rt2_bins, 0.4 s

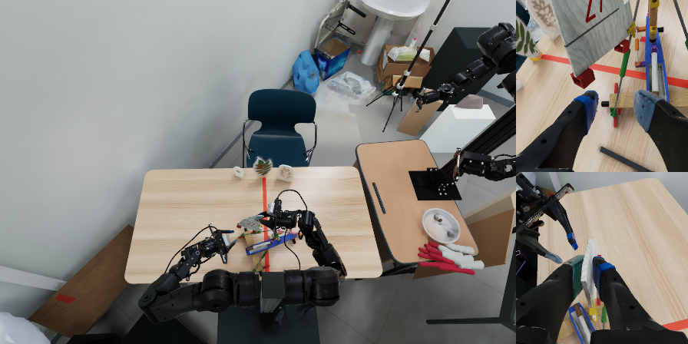R 273 29 312, 21 91 -35, 97 -25 -7, 3. L 235 126 210, 47 -77 -43, -88 -37 -30, 31. Camera -97 46 1329, 49 -3 -87, -4 -100 1

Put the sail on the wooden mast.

0 92 123 120 118 84 155 255 108 130 143 154 127 95 167
